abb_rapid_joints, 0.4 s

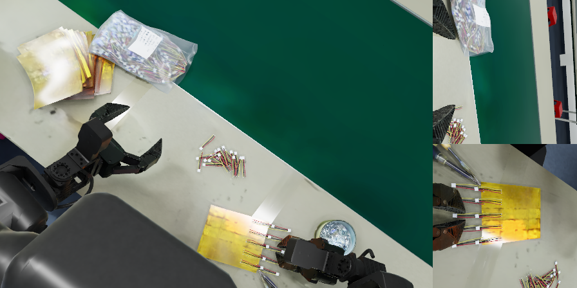R joints -5 -38 39 -81 26 -10 59, 241 -158 14, -16 48 -86, 95 33 1, 12. L joints 48 14 -1 -118 7 7 1, 287 235 138, 84 -10 -54, -14 -99 -3, 95. Camera 155 -38 1164, 17 12 -98, 60 -80 0
T_ROB_R: MoveAbsJ [-4.6,-37.8,39.0,-80.7,26.1,-9.6,58.7], vmax, fine, tool0;
T_ROB_R: g_MoveTo 12.1;
T_ROB_L: MoveAbsJ [47.9,14.0,-1.1,-117.8,6.9,7.2,1.5], vmax, fine, tool0;
T_ROB_L: g_MoveTo 94.6;

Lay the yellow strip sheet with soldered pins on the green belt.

T_ROB_R: MoveAbsJ [-4.4,-37.9,39.1,-80.7,26.2,-9.8,58.4], vmax, fine, tool0;
T_ROB_R: g_MoveTo 0.0;
